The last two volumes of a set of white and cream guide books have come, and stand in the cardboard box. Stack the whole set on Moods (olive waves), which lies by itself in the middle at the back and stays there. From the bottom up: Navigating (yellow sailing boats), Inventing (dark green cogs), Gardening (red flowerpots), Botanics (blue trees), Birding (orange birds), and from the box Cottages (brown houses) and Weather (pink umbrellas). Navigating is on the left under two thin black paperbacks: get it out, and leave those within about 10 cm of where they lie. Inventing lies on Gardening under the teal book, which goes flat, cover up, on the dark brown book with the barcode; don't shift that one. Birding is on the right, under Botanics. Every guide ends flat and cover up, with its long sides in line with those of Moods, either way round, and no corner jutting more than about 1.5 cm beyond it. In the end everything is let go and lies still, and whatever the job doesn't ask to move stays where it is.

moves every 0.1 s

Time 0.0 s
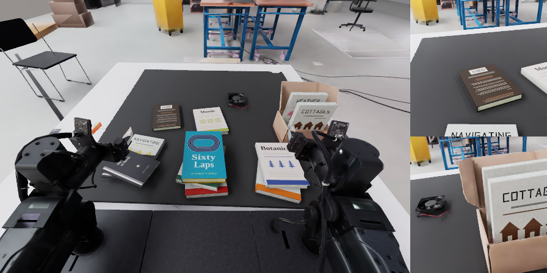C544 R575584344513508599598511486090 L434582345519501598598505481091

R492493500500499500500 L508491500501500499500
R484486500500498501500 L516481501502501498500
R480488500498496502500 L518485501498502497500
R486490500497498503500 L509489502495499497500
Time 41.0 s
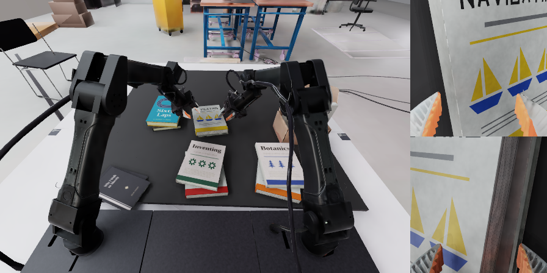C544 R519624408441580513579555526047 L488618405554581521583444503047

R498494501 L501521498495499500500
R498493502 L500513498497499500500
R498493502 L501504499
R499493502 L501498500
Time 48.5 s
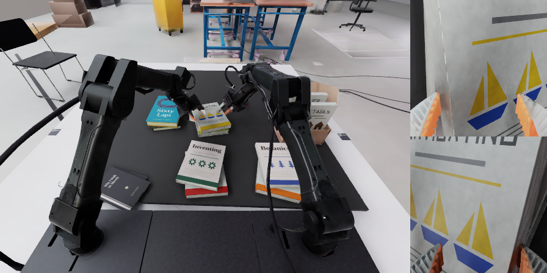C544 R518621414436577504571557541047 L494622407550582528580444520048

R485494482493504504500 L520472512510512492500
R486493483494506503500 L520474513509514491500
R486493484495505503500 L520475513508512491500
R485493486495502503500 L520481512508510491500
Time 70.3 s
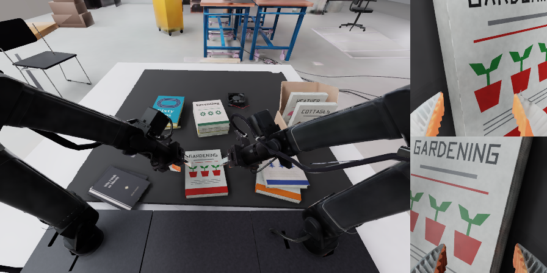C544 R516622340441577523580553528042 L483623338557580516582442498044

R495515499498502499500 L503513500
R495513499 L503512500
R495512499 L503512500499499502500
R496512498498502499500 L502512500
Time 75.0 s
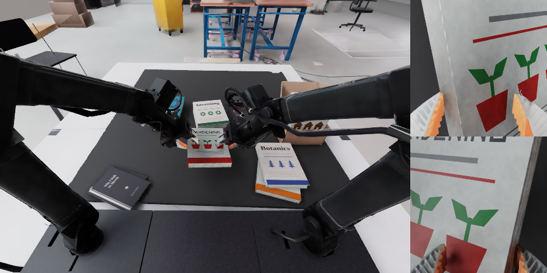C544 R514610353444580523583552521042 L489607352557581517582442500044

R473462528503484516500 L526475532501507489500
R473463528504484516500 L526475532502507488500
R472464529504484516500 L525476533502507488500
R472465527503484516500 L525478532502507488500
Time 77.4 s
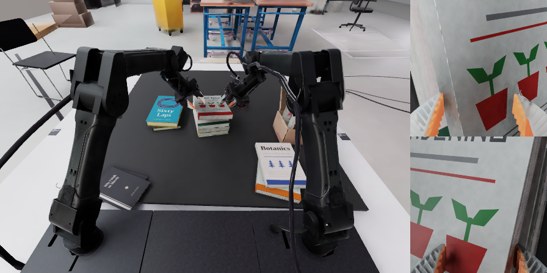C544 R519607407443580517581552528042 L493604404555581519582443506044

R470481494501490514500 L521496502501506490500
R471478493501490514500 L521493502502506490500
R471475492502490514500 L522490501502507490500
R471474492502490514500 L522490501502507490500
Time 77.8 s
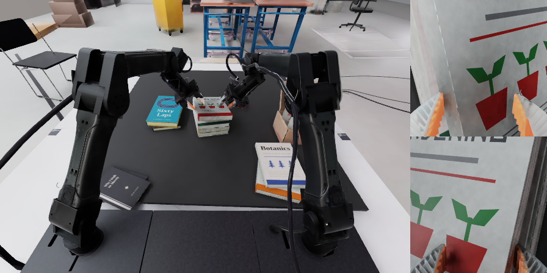C544 R519608407443580516581552528042 L493605404555581519582443506044

R471475492502490514500 L521490501502506490500
R470475492502490514500 L521491500502506491500
R470475492502490514500 L521491500502506491500
R471476491501491514500 L520491500502506491500
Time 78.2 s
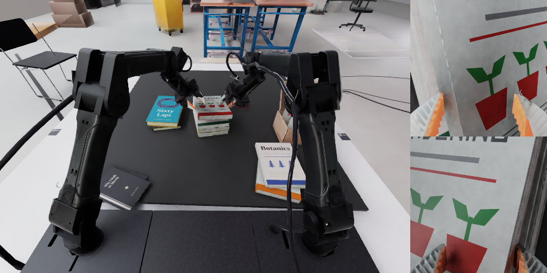C544 R519607408443580516580552529042 L493604404555581519582443506044

R471478490501491514500 L521492499502506491500
R471479490500491514500 L521492499501506491500
R471479490500491514500 L521493498501506491500
R472480498503491515500 L518500505503505492500
R474482505506491517500 L515507512504504493500
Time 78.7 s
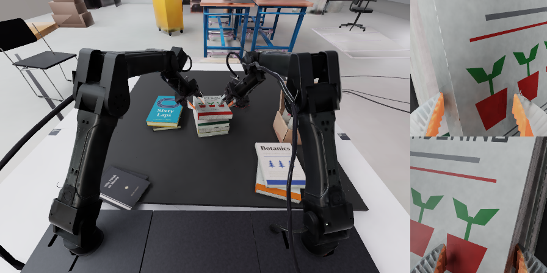C544 R519607408442580517580552530042 L493605405555581520582443506044

R474488508506491517500 L515513515504504493500
R473493509505491516500 L516516515503504494500
R476495504503493513500 L513514509502504495500
R479495500501494511500 L510510503500503497500
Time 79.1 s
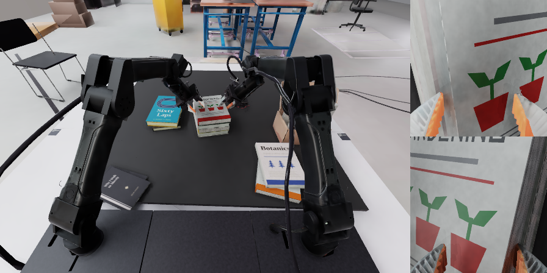C544 R519611411440578518579553531042 L493611409555581520582443506044

R487493499500496508500 L502509500499501499500
R496495502500498505500 L494513499497499502500
R505496505501500503500 L484515499496498504500
R515497507501501502500 L475518498495497506500
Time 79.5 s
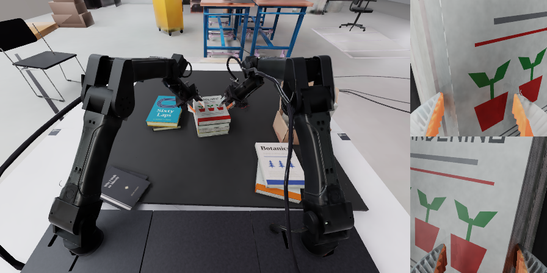C544 R519611412440578518579553531042 L493611409556581520582442506044

R520486504500501501500 L474497495497498504500
R523475501499500500500 L474476490499500502500
R521479499 L476477489
R516490495496500500500 L480480489498500502500
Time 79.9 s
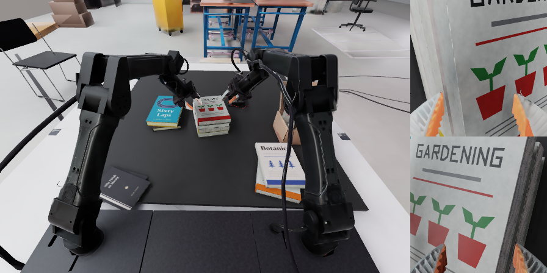C544 R522604414440577521579552533042 L490607409556580522581442504044

R510503491494500500500 L484490489497499503500
R508505492494500500500 L485501489495499504500
R507504495496500501500 L485504489494498504500
R507503496497500501500 L485504490494498504500
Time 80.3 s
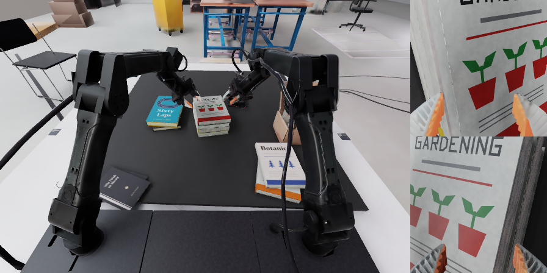C544 R523604413440578518578553533042 L490605408557580521581442503044

R506503498 L486503492495498504500
R505503499 L489502494497499503500
R503503499 L493500497
L497499499
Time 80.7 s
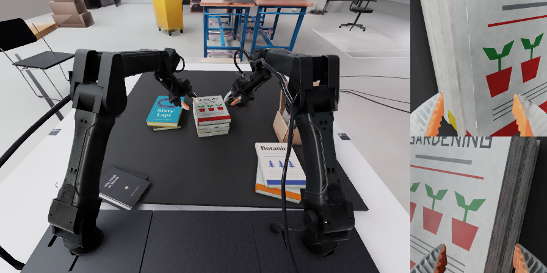C544 R525605412440578517578554531042 L487606406555582518582444506044

hold
hold
hold
hold
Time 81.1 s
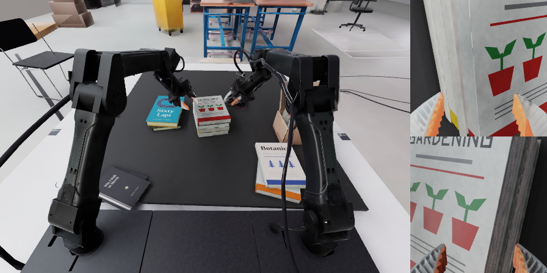C544 R525605412440578516578554531042 L486606406554582518583444506044

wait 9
R505493496502500500500 L503484500502500499500
R510486492505500499500 L506470500504500498500
R512483491505501499500 L506465499505500498500
R518474487507501498500 L512471489503500499500
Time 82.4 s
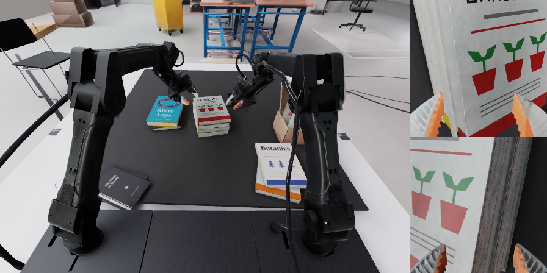C544 R527608409440579514579555529042 L487601408555581522582443504044

R523471483507501496500 L520481479
R528477474504502494500 L527494472499501500500
R530482470503502492500 L530504470498501500500
R531487467501502491500 L528508472499501500500
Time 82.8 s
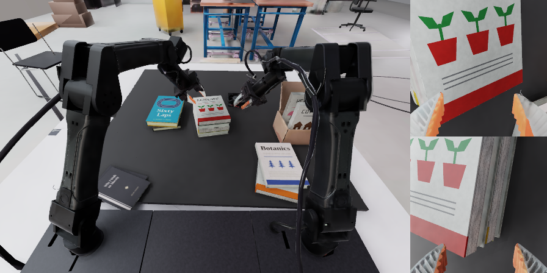C544 R535602400443580517581552528042 L495595399556580521582443500044

R531489466500502491500 L526508476
R523491477500501493500 L517505485
R523491475500501493500 L518503485
R524492472499501492500 L520503483501499499500
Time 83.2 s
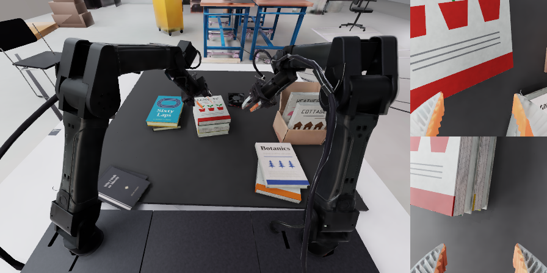C544 R542601392447583517584548527042 L502596393556580521582443498044

R529492464498502492500 L524506476
R532489464499502492500 L529506474500500499500
R532489463500502493500 L529506474500500499500
R531491462499501494500 L528506475
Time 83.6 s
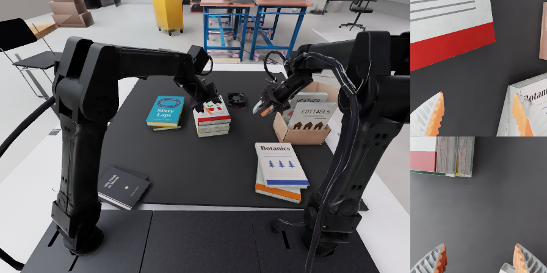C544 R551598382452586518587544524042 L512598384557580519582442496044

R530493461499501494500 L526506476500499499500
R530493462499501495500 L526506475
R529493461499501496500 L526505475500499500500
R528493461499500496500 L526506475500499500500
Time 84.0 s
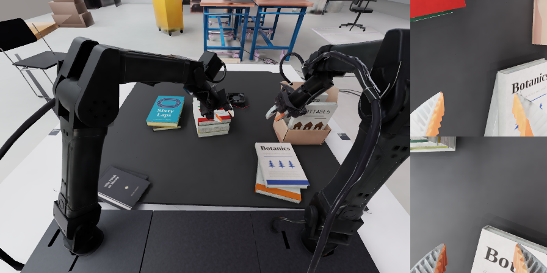C544 R561597373454587520588542521042 L521599375558579519581442493044

R527493460499500497500 L526506475
R526494459 L525507475500499500500
R526494458499500499500 L525509475
R525494458 L525511475500499500500
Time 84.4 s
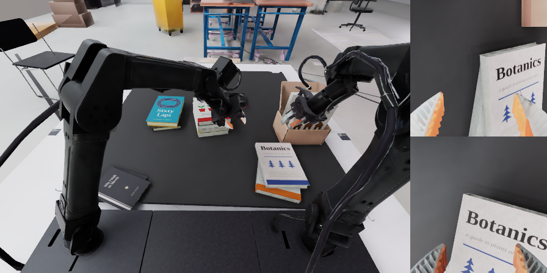C544 R571595363456587523590540519042 L530600367559579518581442491044

R521494455497499502500 L524515474499499501500
R517494453496498505500 L524519474498499502500
R507495463496497505500 L516518483498498502500
R506500465498497506500 L516520483498498502500
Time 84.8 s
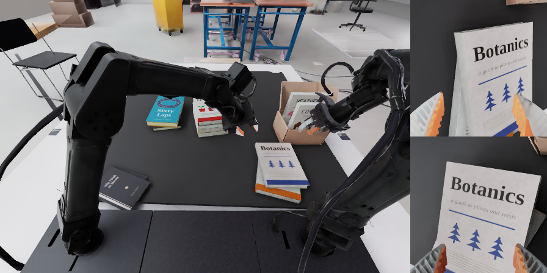C544 R579594353455587523589542516042 L538600359560578517580441489044

R507504466499498506500 L518522482498498503500
R509516469500499507500 L523521480498499502504
R511526476501499506500 L529520476499500502500
R503522486502497505500 L523518485
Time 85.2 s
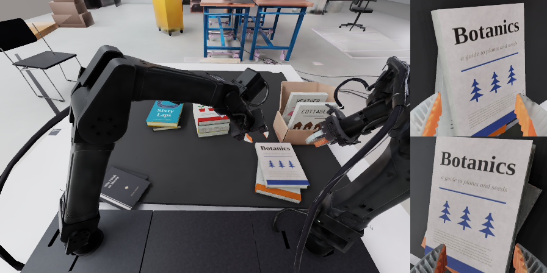C544 R584600344451584523587547515042 L545601351560578516580441487047

R500527494503497505500 L522521488
R498531498504498506500 L521526487499498501500
R496535498503500506500 L515538489498498503500
R496532499503501506500 L510545489498499504500
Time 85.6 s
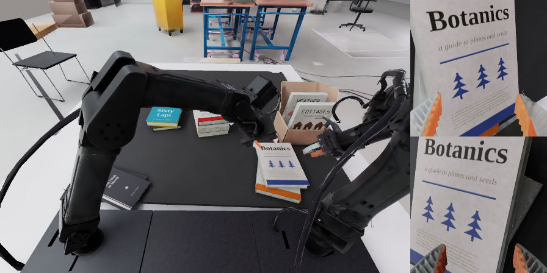C544 R584610343446581524584551516042 L551604347561578516579441486047

R497524502504501504500 L503547493497499504500
R498517502504500503500 L498544496497498505500
R495514501503500503500 L497542497497498505500
R492512500501500503500 L498539497498499504500
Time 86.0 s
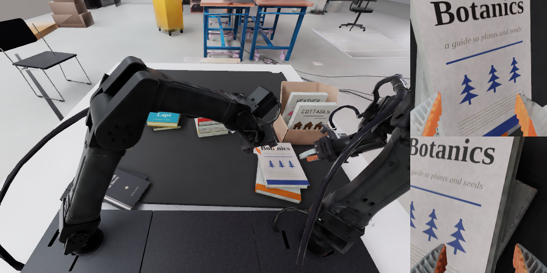C544 R584616344445579527584552518042 L552609346560578515580441486047

R490511498 L498538496498499504500
R490510498 L498537496498499505500
R491509497499501503500 L498536496497499505500
R490509497498501503500 L498536495497499505500
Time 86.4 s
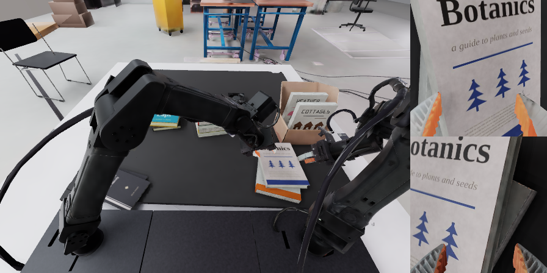C544 R584619344446579529584551519042 L552613346560579515580442486047

R489509497498500504500 L498535495497499505500
R489508497497500504500 L497534495497499505500
R490506497497501504500 L497532495497499505500
R491503496497501503500 L496529495497499505500
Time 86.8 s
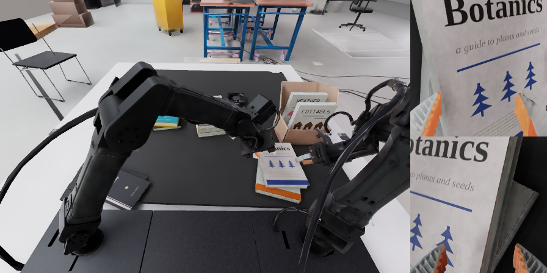C544 R583621344445578530584551519042 L553616346560579515580442486047

R491502496497501503500 L496527495498499504500
R492501496497501503500 L496526495498499504500
R492500495497500503500 L496527495498499505500
R492500495497500504500 L496526494497499505500
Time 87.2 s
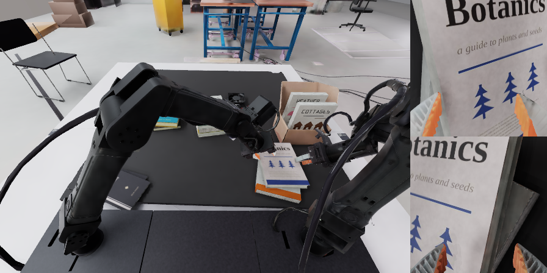C544 R582622344445578530584551519042 L553616346560579515580442486047

R492500495497500503500 L495524495497499504500
R493500495497500503500 L496516496498499503500
R495500496498500503500 L498506499
R498499497 L501498501
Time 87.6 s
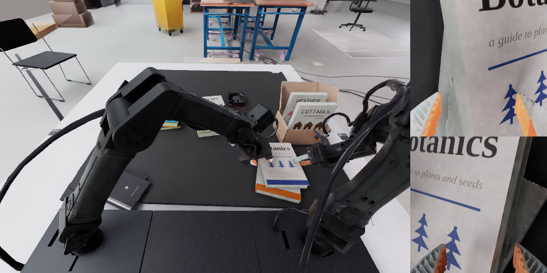C544 R581622343444578528583553518042 L551623344556582513583445489047

L501497501
L501497501
L501498501
L501498500
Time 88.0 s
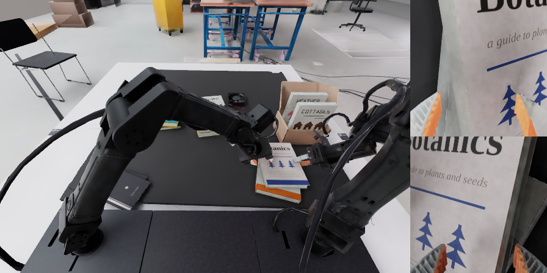C544 R580622343443577528582555517042 L551623345556582514583445489047

L501498501
L501498501
L501498500
L501498500
L501498500
L501498500
L501498500
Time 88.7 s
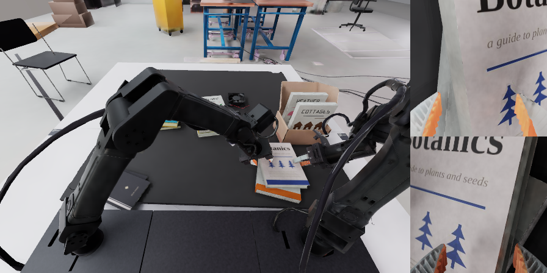C544 R580622343442577528582555518042 L551623345556582514583445489047

L500498501
L501498501
L501498500
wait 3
R493499499498498501500
R485499496497496502500 L501500499
R483498495496496504500 L504498499500501498500
R483498494496497505500 L508495498500502496500
R486497493496499506500 L512491499501502494500
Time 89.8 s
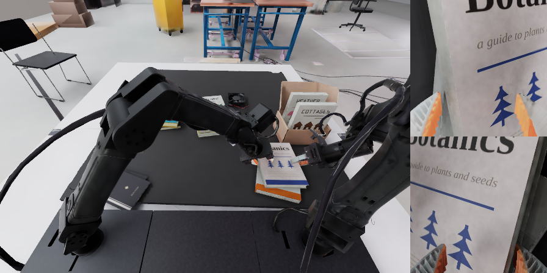C544 R578621343441577525581556520042 L552622344557581514582444488047

R485497493496500506500 L514488499502502493500
R485496493496500507500 L515487499502503492500
R484496493496500507500 L517485499502503491500
R483496493496500508500 L519483499502503490500
R482495492496500508500 L520481498502503489500
R485496494496500507500 L518481500502503491500
R488497495497500505500 L515482501502502492500
R489497495497500505500 L515481501502502492500
R489497495497500505500 L515482501502502492500
R489497495497500505500 L515482501502502492500
R489497495497500505500 L515482501502502492500
R489497495497500505500 L515482501502502492500
R489497495497500505500 L515482501502502492500
R489497495497500505500 L515482501502502492500
R489497495498500505500 L514482501502502492500
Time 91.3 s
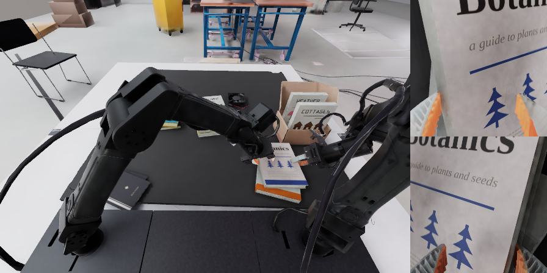C544 R578621343441577525581556519042 L553622344557581514582444488048

R490497496498499504500 L514483501502502492500
R488494495498499505500 L517473502503502490500
R486491496499500506500 L520463503504502487500
R485483496499500506500 L518456502504502487500
R485476495500500505500 L516449501504503487500
R484466495500499505500 L514439500504503487500
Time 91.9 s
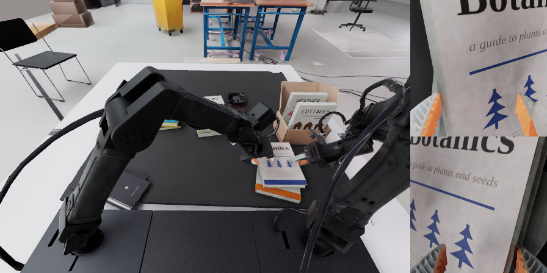C544 R577619342441577525580556519042 L552621344556581514583445488048

R485460496501499504500 L514430499505503487500
R485455496501500504500 L513426498505503486500
R485453495501500504500 L512427497504503487500
R486464495500500505500 L513440497504503487500
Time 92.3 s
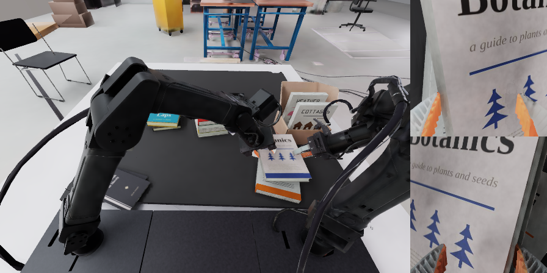C544 R575608342442577526581554520042 L550610344557581515582444488048

R488476496500500506500 L515452498504503488500
R488487496499499506500 L515463498503503488500
R489490497499499506500 L516467499503503488500
R489490498500499505500 L517466499504503488500
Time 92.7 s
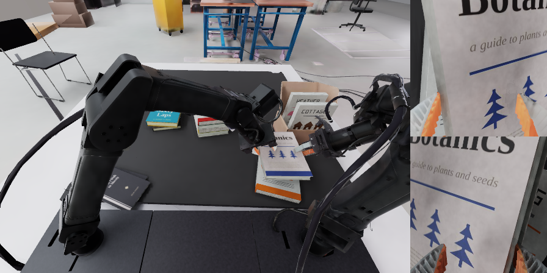C544 R575606341441577526581555520042 L550608344557581515582444488048

R490490498500500505500 L517466499504503488500
R490490499500500505500 L518466499504503488500
R491490499501500505500 L518465500504503487500
R491490499501499505500 L518465500504503487500
R488491501502501505500 L517460501505502487500
R485491503503503505500 L516455503506501487500
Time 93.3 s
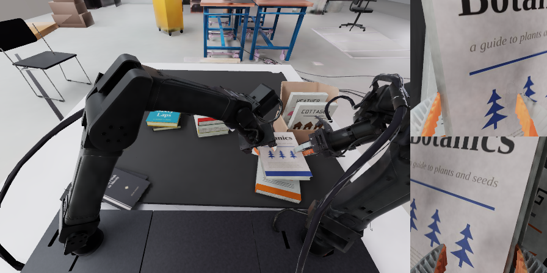C544 R574606341441577525581556519042 L550608344557581514582445488048

R479482513505502504500 L508449508504502487500
R475472523507500504500 L503443514503504485500
R471473532506499505500 L498445520503504485500
R470477537505499507500 L496450522503504485500
